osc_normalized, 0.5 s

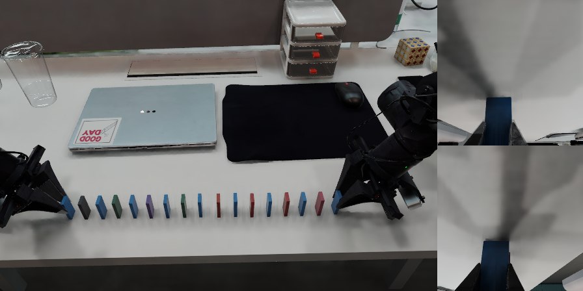R 274 -189 33, 1 52 -86, -100 4 1, 20. L 300 307 34, -3 -59 -81, 100 -4 -1, 20. Camera -100 35 520, 74 -2 -68, -5 -100 -3

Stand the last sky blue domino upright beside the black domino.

[0.000, 0.000, 0.000, 0.000, 0.000, 0.000, 0.13, 0.005, 0.000, -0.009, 0.000, -0.004, 0.001, 0.14]
